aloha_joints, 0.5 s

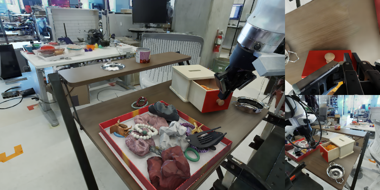R joints 5 22 -18 -148 -31 187 42, 485 -65 107, 25 -9 -96, 34 94 1, 9. Camera 278 428 336, 69 -55 -46, -61 -79 4
[0.093, 0.381, -0.307, -2.586, -0.546, 3.266, 0.737, 0.11]

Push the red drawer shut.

[0.086, 0.391, -0.307, -2.575, -0.544, 3.269, 0.728, 0.10]
